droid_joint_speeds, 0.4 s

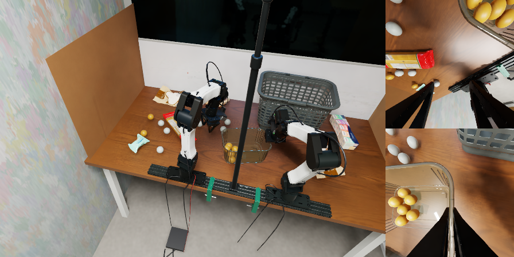R joints 20 71 41 -29 -5 7, 282 -136 122, 47 25 -85, 27 -95 -13, 7. L joints -20 89 77 -87 -7 30, 226 193 185, -8 18 -98, -76 -65 -6, 60. Camera -691 41 1022, 71 18 -68, 25 -97 0

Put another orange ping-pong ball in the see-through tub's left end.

[0.01, 0.00, 0.00, 0.00, 0.00, 0.01, 1.00, 0.50, -0.12, -0.14, 0.11, 0.00, 0.16, 0.39]
